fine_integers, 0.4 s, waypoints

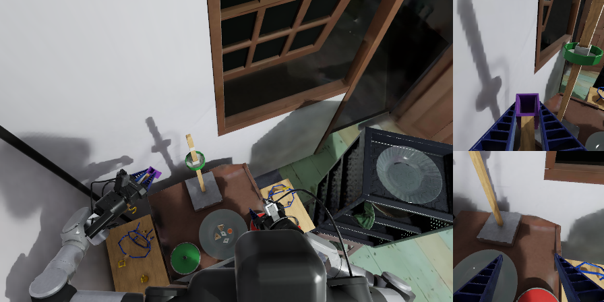R 351 -65 263, 75 47 -47, 52 -85 -3, 70. L 470 350 373, 77 -60 -21, -61 -79 3, 29. Camera 48 59 1342, 46 -1 -89, -4 -100 -1
35101,-6459,26299,-23713,-6490,-14196,7011,47020,34989,37262,20477,-6654,16397,2888

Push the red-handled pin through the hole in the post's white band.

31733,-12637,20701,-24660,-5458,-14143,5763,47022,34985,37264,20471,-6636,16395,0
